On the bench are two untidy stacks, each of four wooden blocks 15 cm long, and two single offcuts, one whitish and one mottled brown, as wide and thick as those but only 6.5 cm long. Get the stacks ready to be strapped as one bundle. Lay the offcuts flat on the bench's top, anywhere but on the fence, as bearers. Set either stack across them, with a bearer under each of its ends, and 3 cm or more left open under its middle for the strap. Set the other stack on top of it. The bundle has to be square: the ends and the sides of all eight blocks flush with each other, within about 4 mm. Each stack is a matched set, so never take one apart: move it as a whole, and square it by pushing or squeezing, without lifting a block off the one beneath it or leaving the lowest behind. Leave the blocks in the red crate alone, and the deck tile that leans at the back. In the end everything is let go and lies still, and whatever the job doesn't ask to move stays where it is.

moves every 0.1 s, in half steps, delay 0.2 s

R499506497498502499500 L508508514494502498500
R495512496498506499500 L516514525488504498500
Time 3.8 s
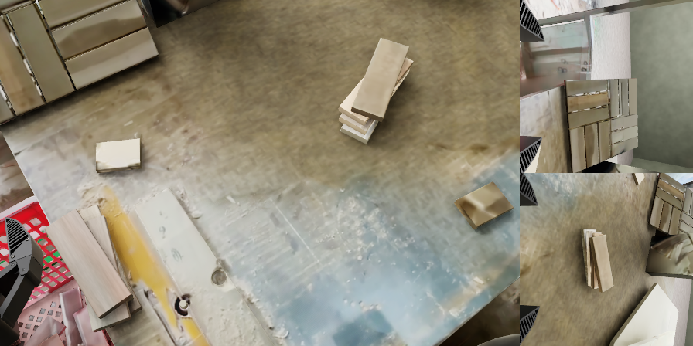C563 R596630332435558550561500579094e641635234 L426630300465526590593500536095e473661191

R491524490495514496500 L534526558479508494500
R486534486492518493500 L547538581469512493500
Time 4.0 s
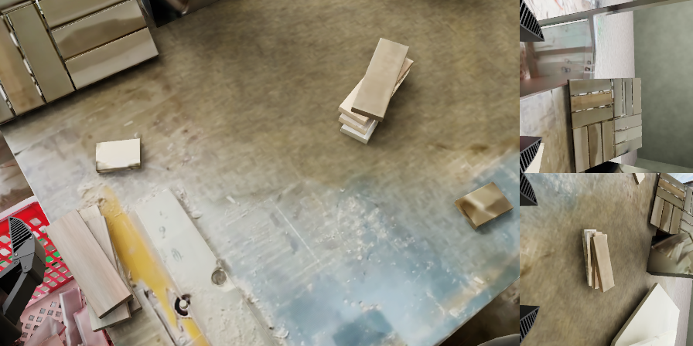C563 R596631332437558551563500578094e640635234 L427632302466530589594500535095e472661195

R477548481491522490500 L559538599465514491500
R475558476489528489500 L552552601453512489500e352414611
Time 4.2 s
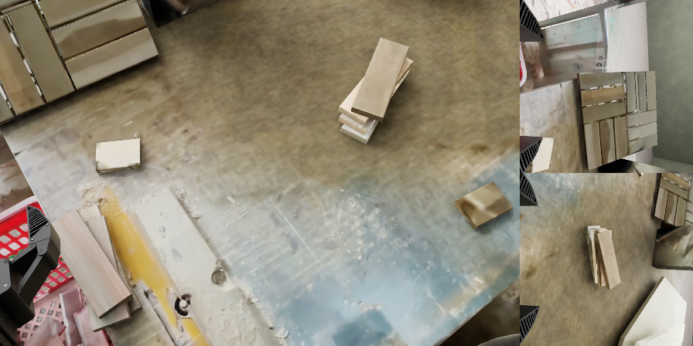C563 R595635330442562553568501573094e639637233 L432636310471538588595501531095e466660202

R469560474488530491500 L563562617442516485500e372396649
R471560474486532491500 L571570631434518482500e396376677
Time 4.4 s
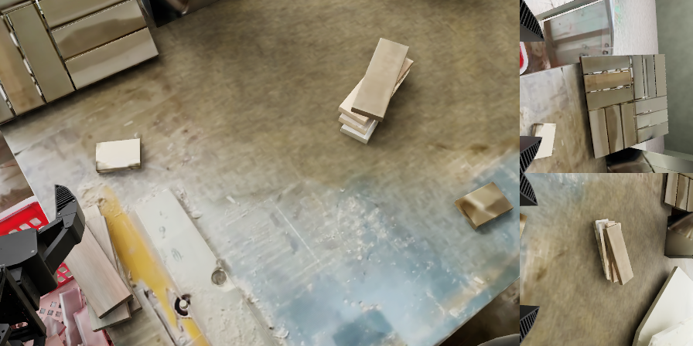C563 R593641328451566557576501565094e637639232 L436640316474545585596502528095e459656209

R486556475485534488500e553442496 L569570635430518482500e421360684
R486556469483536487500e561424484 L564566631430516487500e446350678
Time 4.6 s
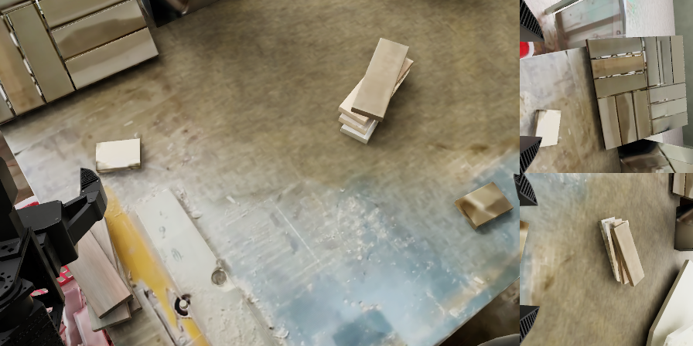C563 R590646327454567558579501561094e637638231 L442645326481557580597500523095e452650219

R487544467485532490500e558420477 L543546597447512493500e468374631
R492540465486530493500e554418475 L528528564467508496500e484406584
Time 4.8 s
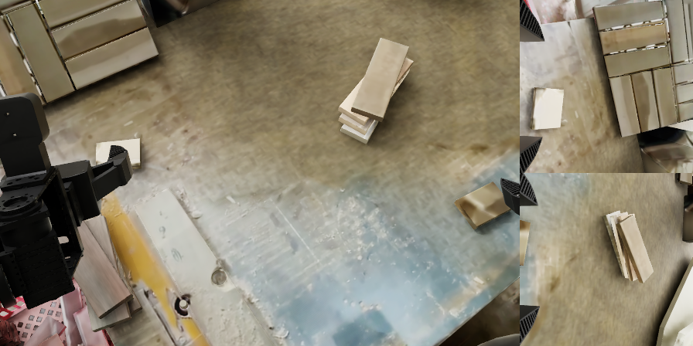C563 R589649327460569560583499556094e640635230 L449652337489573568598499518095e447639233

R500530472487522495500e537440482 L505508526489502500500
R503520480488510498500e520468492 L500502504
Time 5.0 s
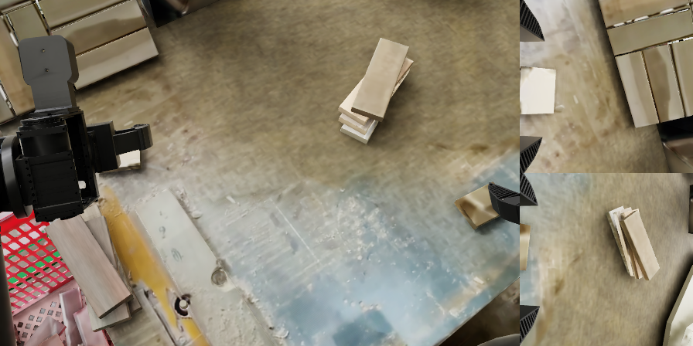C563 R587652325466571562587499549094e644629229 L452655344492581558599499514095e445630242

R502508494
hold
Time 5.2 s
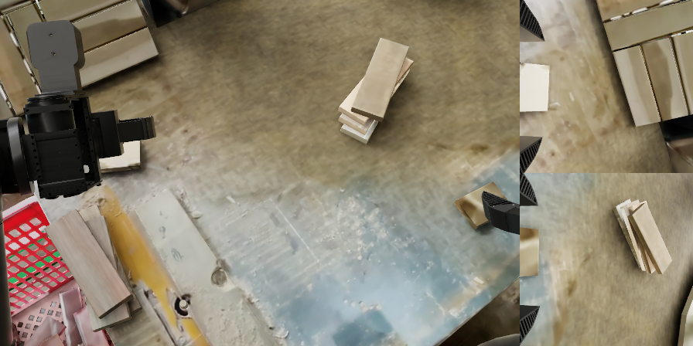C563 R587654323469575559589500546094e646625228 L452655345492582557599500514095e445628244

hold
hold
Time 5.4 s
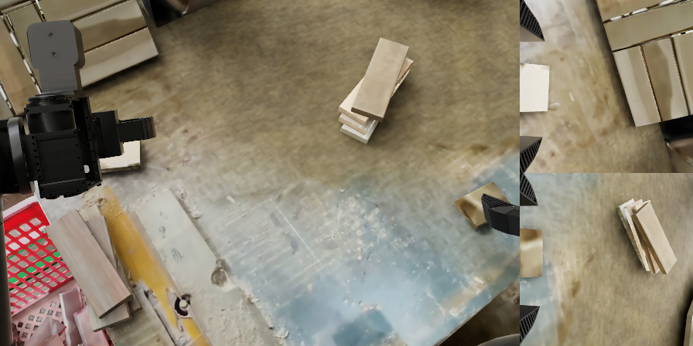C563 R587654323469575559589500546094e646625228 L452655345492582557599500514095e445628244

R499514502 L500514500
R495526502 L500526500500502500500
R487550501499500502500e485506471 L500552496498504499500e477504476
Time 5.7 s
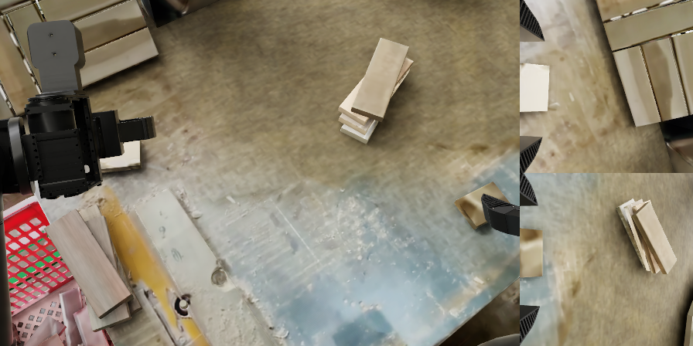C563 R588656323470575560589499545094e646626228 L452656345492581557599500514095e445628243

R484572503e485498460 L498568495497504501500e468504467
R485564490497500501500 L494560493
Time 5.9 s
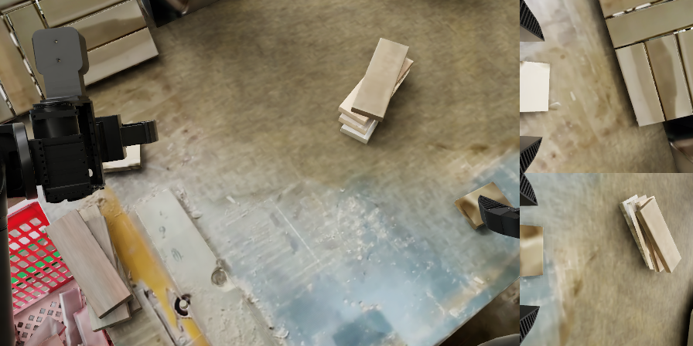C563 R587662325471574561590499544094e644627224 L453662345494582557599499513095e442629240

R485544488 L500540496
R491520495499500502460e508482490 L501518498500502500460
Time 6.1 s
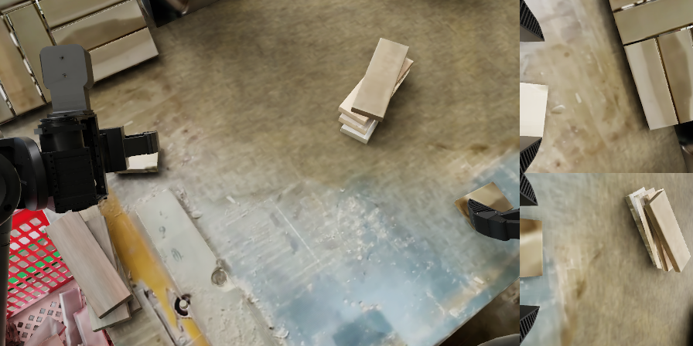C563 R586668324471574560590499544094e642627222 L452668345493582557599500512095e441629239

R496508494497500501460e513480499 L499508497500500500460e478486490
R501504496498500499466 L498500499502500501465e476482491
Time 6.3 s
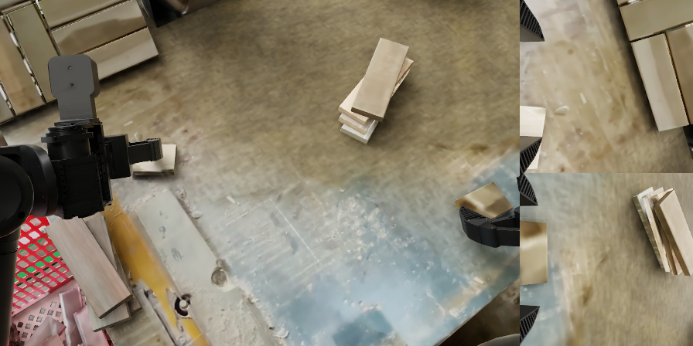C563 R585669324470574560590500544082e643625221 L453669345495582557599499511083e439629238

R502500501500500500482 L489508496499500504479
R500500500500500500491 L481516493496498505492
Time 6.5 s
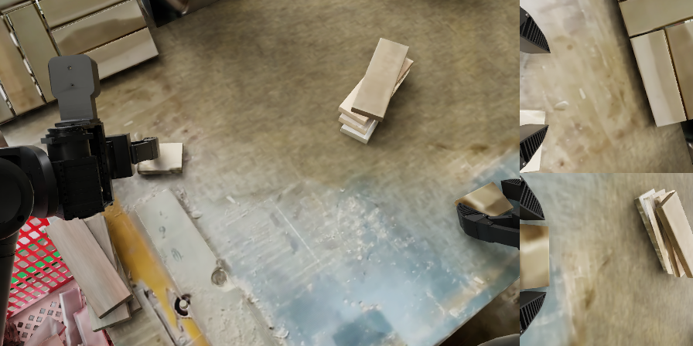C563 R585669324471574560590500544065e644625221 L455667346496581559599498510061e438628237

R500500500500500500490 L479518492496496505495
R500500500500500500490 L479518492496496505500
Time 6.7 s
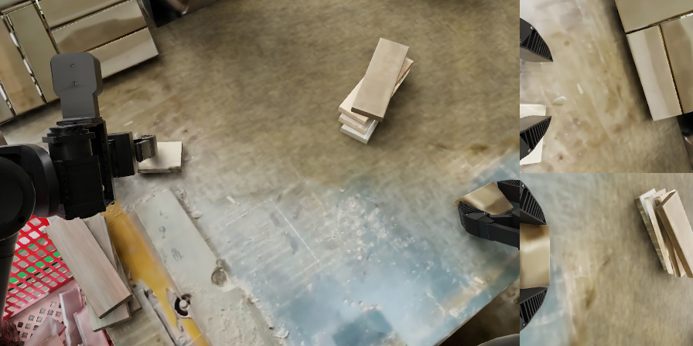C563 R585669324471574560590500544065e644625221 L455667346496581559600498510059e438627237

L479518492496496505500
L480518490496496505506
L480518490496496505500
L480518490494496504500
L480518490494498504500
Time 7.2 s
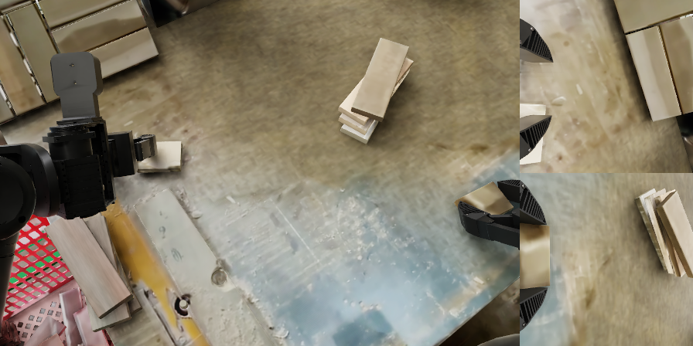C563 R585670324471574560590500544065e644625221 L455667346496581559599498510059e438627237

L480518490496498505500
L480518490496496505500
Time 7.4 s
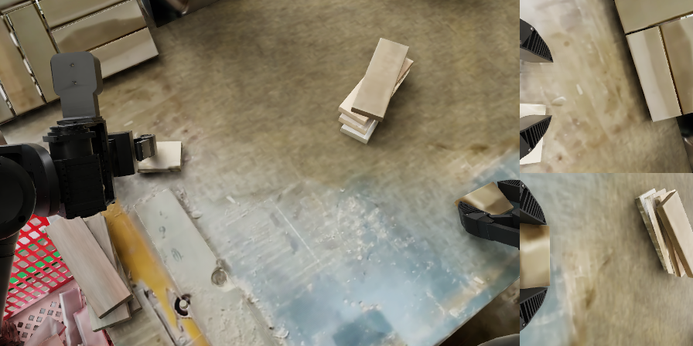C563 R586670324471574560590500544065e644625221 L455667346496581559599498510058e438627237

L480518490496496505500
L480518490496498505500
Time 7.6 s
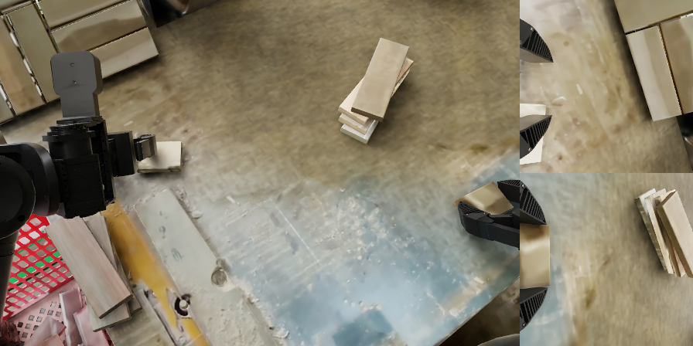C563 R586670324471574560590500544065e644625221 L455667346496581559599498510058e438627237

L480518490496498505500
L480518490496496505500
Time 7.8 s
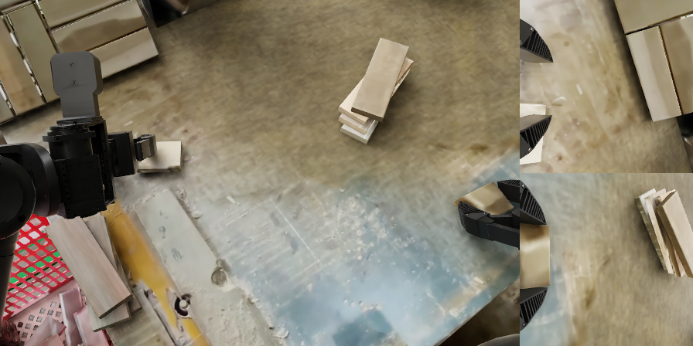C563 R585670324471574560590500544065e644625221 L455667346496581559599498510058e438627237

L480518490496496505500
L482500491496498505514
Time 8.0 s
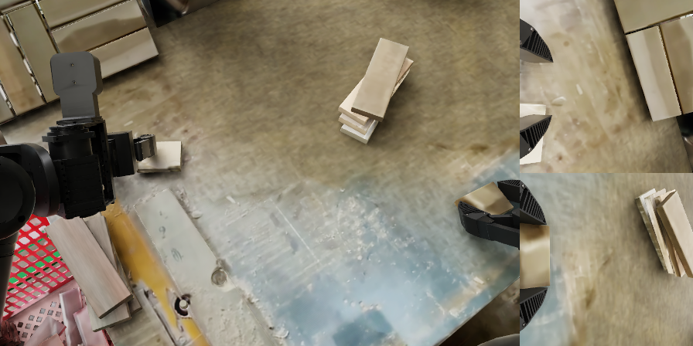C563 R585669324471574560590500544065e644625221 L455667346496581559599498510058e438627237

L482482491494498504500
L523468489497504501533
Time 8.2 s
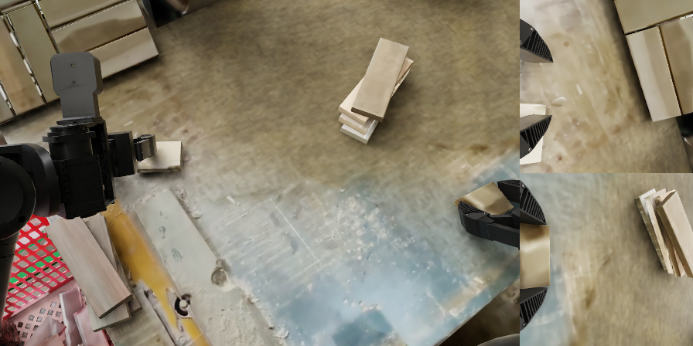C563 R585669324471574560590500544065e644625221 L454667345494581558599499511061e438627238

L569454494503510499526e500486513
L573474493501512498518e497488507
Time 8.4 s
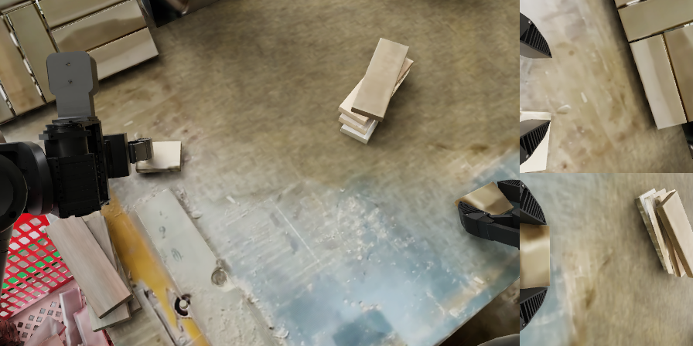C563 R585669324471574560590500544065e644625221 L454664344493582557599501510075e438626238

L545494493499510502508
L520502497
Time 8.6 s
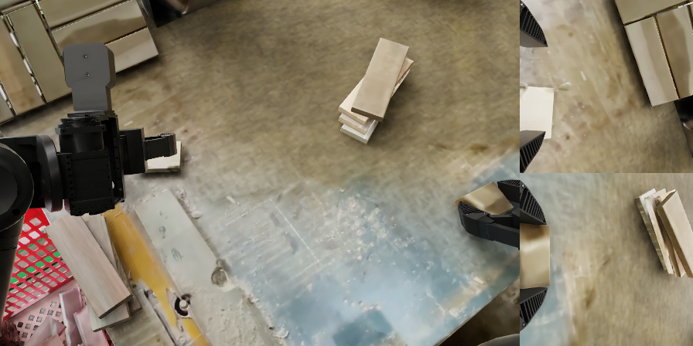C563 R585669324471574560590500544065e644625221 L464661343497582557600500505093e438625239

L511500500
hold
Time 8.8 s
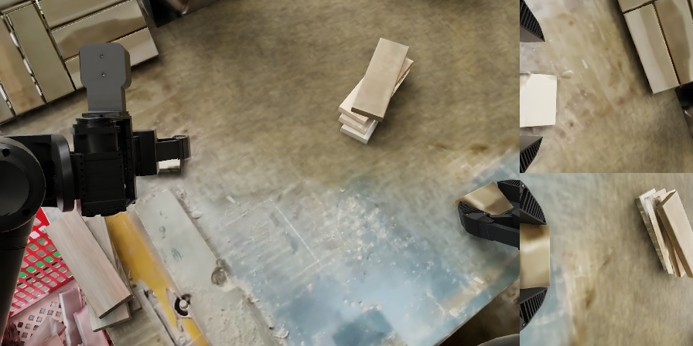C563 R585669324471574560590500544065e644625221 L465661343498582557600500504094e438625240

hold
L511516504
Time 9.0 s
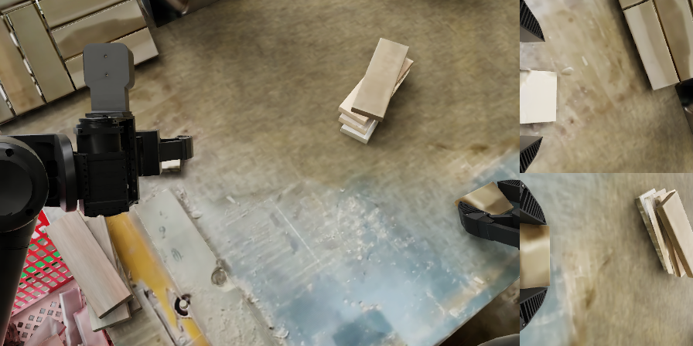C563 R585669324471574560590500544065e644625221 L465661343498582557600500504094e438625240

L520532510
L517542506500502500500
L508544501e495506490
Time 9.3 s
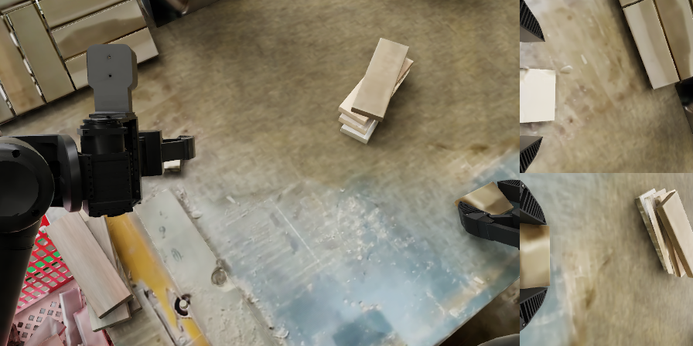C563 R585669324471574560590500544065e644625221 L467664344498582557600500503094e439626240

L503528499500500500460e490498492
L496510499499500502460
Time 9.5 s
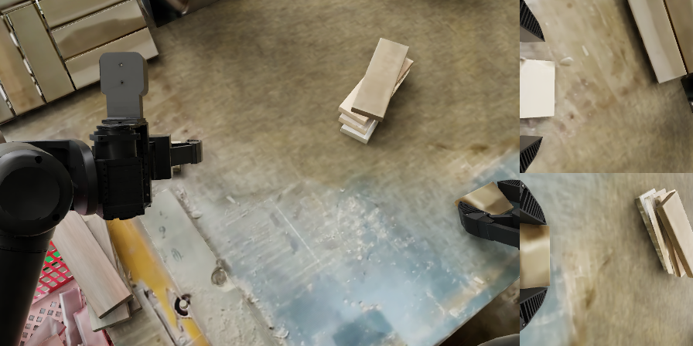C563 R585669324471574560590500544065e644625221 L469668344499582558600499503094e439627239

L497496501500500500465
L497496501500500500481
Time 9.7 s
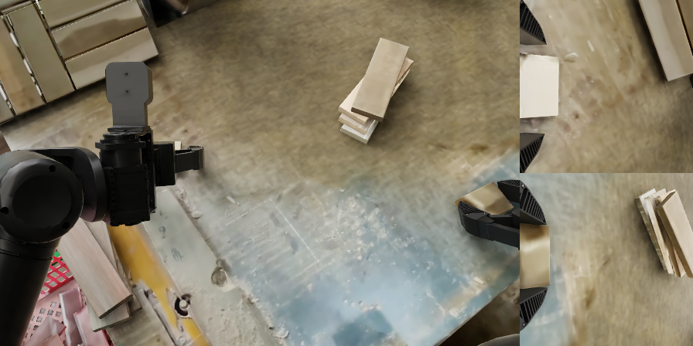C563 R585669324471574560590500544065e644625221 L469670344498582557600500503070e439627239

L498500499500500500490
L498500499500500500490
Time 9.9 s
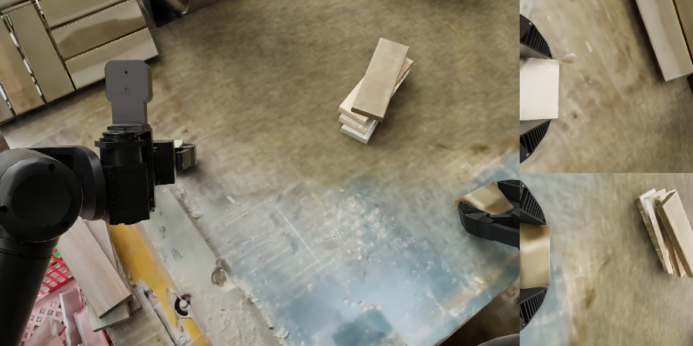C563 R585669324471574560590500544065e644625221 L469670344498582557600500503065e439627239

L497500501500500500490
hold
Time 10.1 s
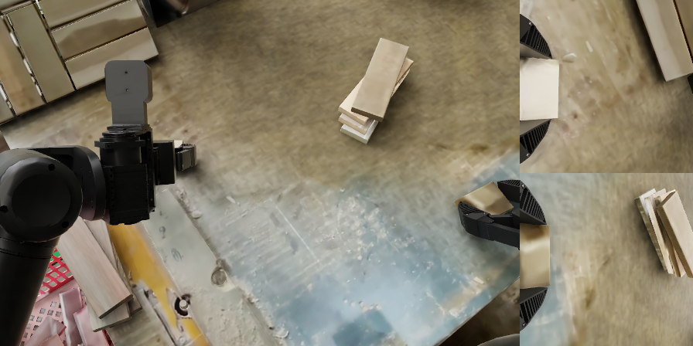C563 R585669324471574560590500544065e644625221 L469670344499582557600500503065e439627239

hold
hold
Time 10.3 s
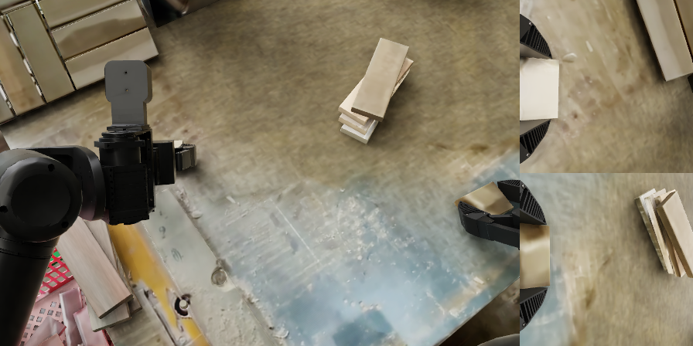C563 R585669324471574560590500544065e644625221 L469670344499582557600500503065e439627239

hold
R500484500 L498490499
R500468500 L498482499
R485440507503486499490 L503458499500502500490
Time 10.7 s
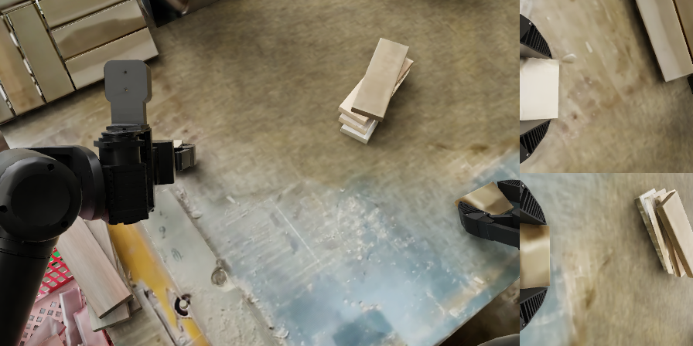C563 R585668323470575559590501544065e644625222 L468669344498582557600500502065e438626239

R467424509503470499490e552454573 L507438498501504498490
R445450516505452498490e551450587 L533442485503524499490
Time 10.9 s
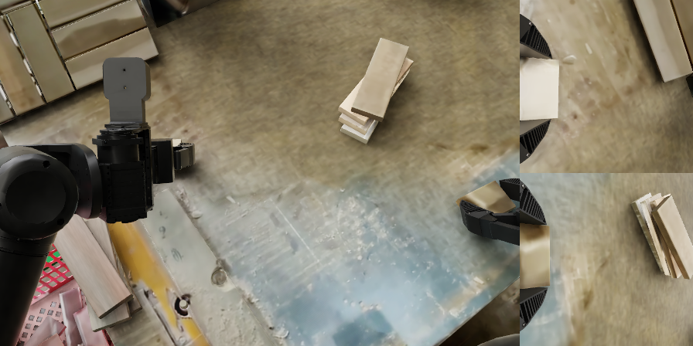C563 R583663322466575557587502549065e647623226 L468666343498583556600501502065e438625240

R424486510503438497490 L558458466503542499490
R411502503501432498490 L568478455500550500490e467464492
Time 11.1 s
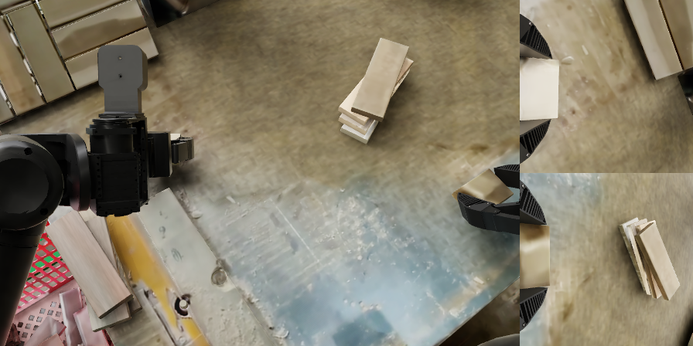C563 R575657324455574549574500568065e652618237 L473659340506582557599499490065e436622240

R409502504500430500490 L569494453501552503490e467462490
R412506501498432499490 L567500452502554505490
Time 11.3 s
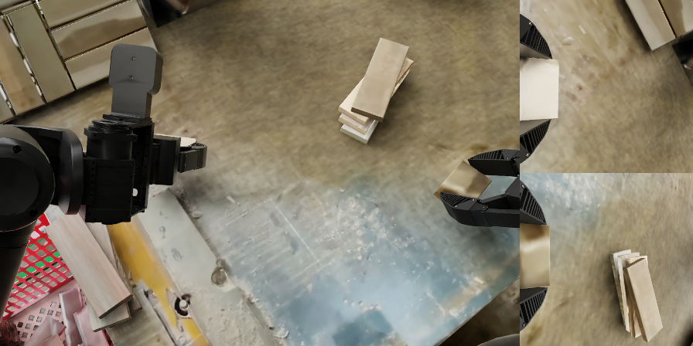C563 R568657325446574540559500581065e655614245 L479658337515582555597498476065e434620240

R414508502499432497490 L572502450501554503490
R416508503499432497490 L572498450500552500490
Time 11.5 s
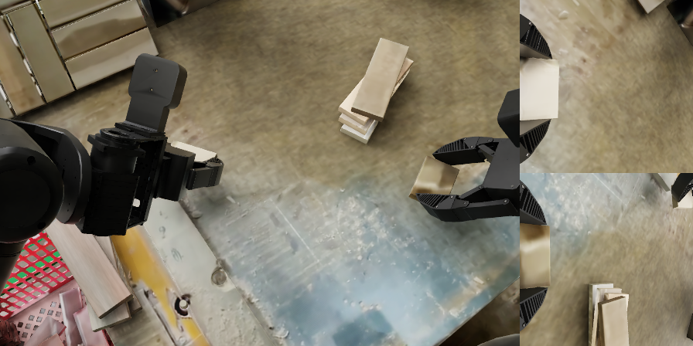C563 R555657325436574520530500595065e656606262 L488658331528582550588499452065e431616239

R415508505498432499490 L571500447500552500490e474450497
R416506507501434498490 L569504451502552501490e475446499
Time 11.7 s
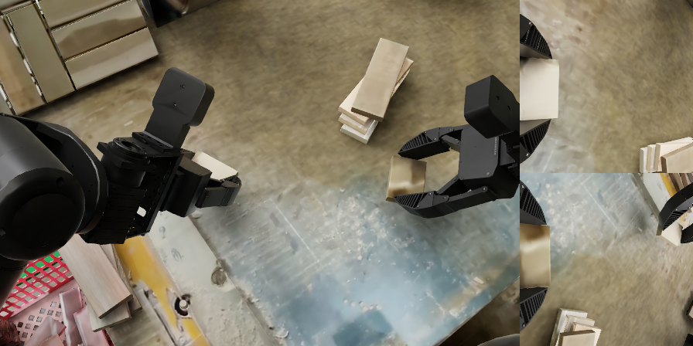C563 R548657325433574507510500599065e655600273 L494658326535582545580499440065e430614239

R419508510501434498490 L563514451502552505490
R426522511501438498490 L547534464501536503490
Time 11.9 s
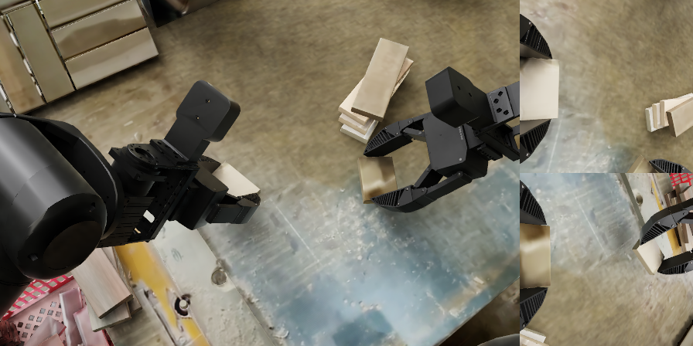C563 R538657325433574490485500599065e648590288 L502658322544581538567499426065e428609239

R434540512501444496490 L527552478500520500490
R463554508500466496490 L511548487497508501490
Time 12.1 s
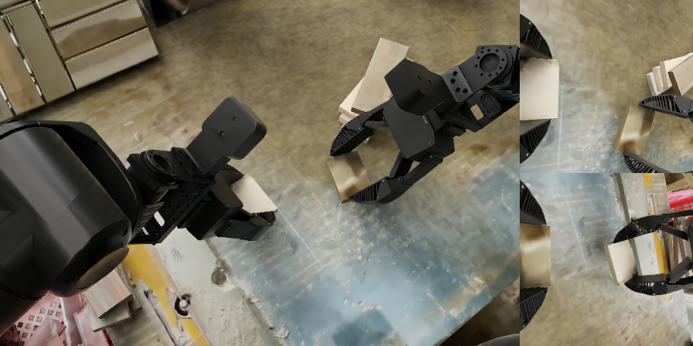C563 R528659325439574471456499590065e634580305 L507662318548582532554500416065e427607239

R488560508499490497490 L505536491
R503546503 L504520500
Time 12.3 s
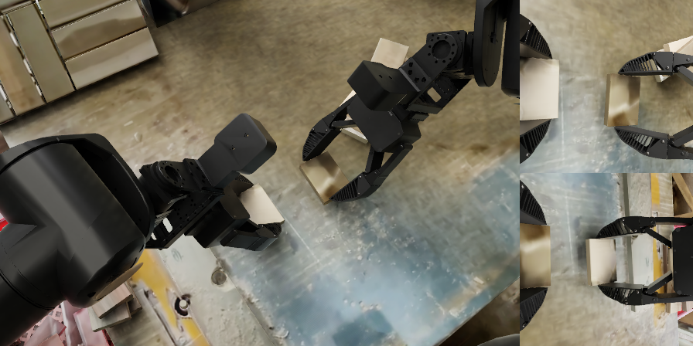C563 R524664326443574465448500585065e627578311 L508667316548582530553500415065e427608238

R502528501 L505518498
R499512502502500501518 L504510500501500498518
